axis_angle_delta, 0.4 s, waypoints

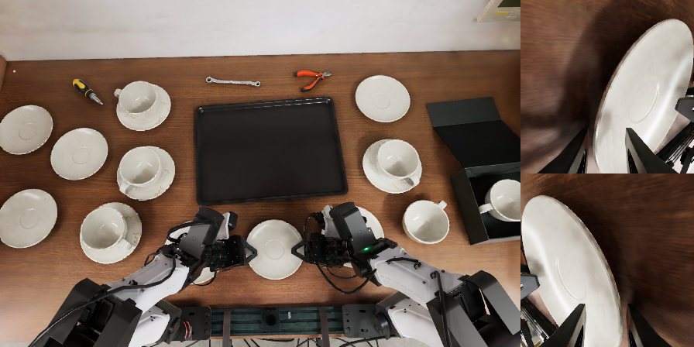R 158 -64 23, 8 66 -75, -10 -74 -67, 29. L 156 61 21, 10 -66 -75, 12 -74 66, 28. Camera 31 24 920, 35 1 -94, -2 -100 -1

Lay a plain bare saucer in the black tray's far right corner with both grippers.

right gripper: 2.4
left position: 0.1 -0.1 0.1; rotation: -0.46 -0.89 0.00 0.2; gripper: 2.4
